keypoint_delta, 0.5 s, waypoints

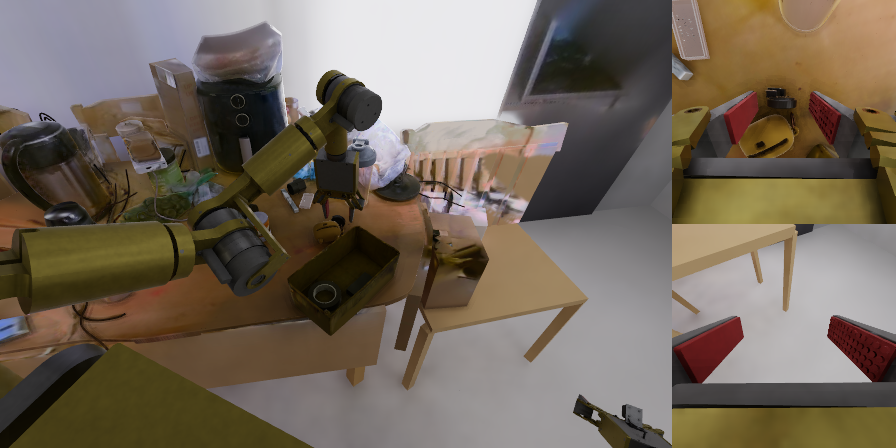R 621 813 271, 33 69 64, 91 -4 -42, 83. L 9 536 638, 4 98 19, 98 0 -22, 58. Base. Head 24 42. Camera 578, 0 66 75, 100 0 0

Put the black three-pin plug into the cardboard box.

L499518500496499501505499499
